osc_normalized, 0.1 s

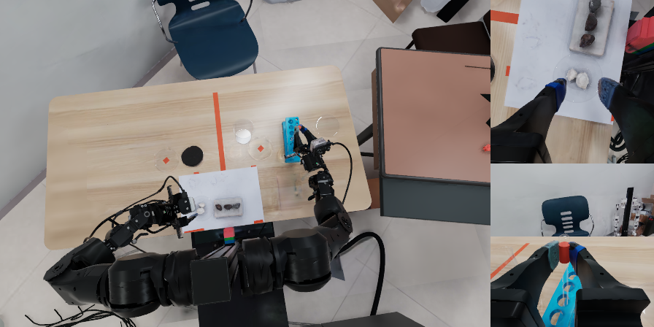R 376 -279 148, 97 22 7, 22 -97 -13, 9. L 161 102 86, 9 -62 -78, -99 -14 0, 35. Camera 68 -54 1015, 23 -4 -97, -14 -99 0

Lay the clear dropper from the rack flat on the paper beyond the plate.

[0.005, -0.002, 0.047, 0.005, 0.006, -0.009, 1.00, 0.000, 0.000, 0.000, 0.000, 0.000, 0.000, 0.23]
